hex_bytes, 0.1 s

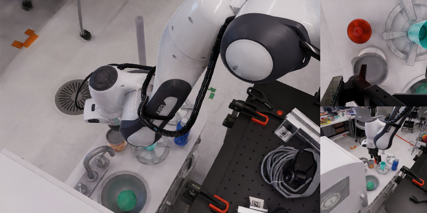R -108 968 501, 7 99 9, 72 1 -69, 86. Camera 1059, 0 85 53, 100 0 0

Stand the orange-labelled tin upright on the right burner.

7FB7C68188038057C804D
